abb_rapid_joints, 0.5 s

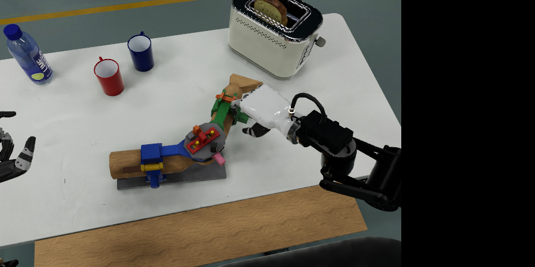R joints 42 -36 40 99 -114 16 -17, 467 -128 175, 6 62 -78, 87 35 34, 34, tips -59 123 176, -64 179 194, -64 126 142, -82 132 131, -102 138 120. L joints 7 32 -95 -111 63 7 -4, 419 281 363, 41 -87 26, 80 48 36, 45, tips 19 117 184, 20 198 192, 28 136 142, 50 141 136, 71 145 129. Camera 98 30 867, 46 -8 -89, -17 -99 0
T_ROB_R: MoveAbsJ [41.6,-35.8,39.6,99.2,-113.9,15.7,-17.3], vmax, fine, tool0;
T_ROB_R: g_MoveTo 34.4;
T_ROB_R: Set_thumb [-58.8,123.0,176.0];
T_ROB_R: Set_index [-64.5,179.2,194.0];
T_ROB_R: Set_middle [-63.5,126.5,142.2];
T_ROB_R: Set_ring [-82.5,131.8,130.6];
T_ROB_R: Set_little [-101.6,137.5,119.9];
T_ROB_L: MoveAbsJ [7.0,32.0,-95.0,-111.3,63.4,7.4,-4.0], vmax, fine, tool0;
T_ROB_L: g_MoveTo 45.4;
T_ROB_L: Set_thumb [19.2,117.5,183.5];
T_ROB_L: Set_index [20.2,198.0,192.5];
T_ROB_L: Set_middle [28.3,135.8,142.5];
T_ROB_L: Set_ring [49.7,140.7,135.7];
T_ROB_L: Set_little [70.7,144.9,128.9];

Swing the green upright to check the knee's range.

T_ROB_R: MoveAbsJ [57.7,-29.3,30.1,87.0,-125.5,23.5,-6.2], vmax, fine, tool0;
T_ROB_R: g_MoveTo 39.7;
T_ROB_R: Set_thumb [-58.7,123.5,175.8];
T_ROB_L: g_MoveTo 51.3;
T_ROB_L: Set_index [20.3,197.6,192.5];
T_ROB_L: Set_middle [28.2,135.8,142.3];
T_ROB_L: Set_ring [49.6,140.7,135.5];
